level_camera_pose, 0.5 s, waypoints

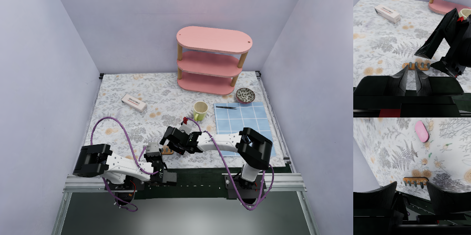R -57 891 359, -40 78 48, 80 56 -23, 88. L -113 865 317, -4 31 95, 100 -7 7, 18. Camera 949, -1 86 51, 100 1 0
R486723340460578548580556477088 L472716329496531595600493507018

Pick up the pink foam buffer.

R489721343465576555581554476088 L472716329497531595600492506018
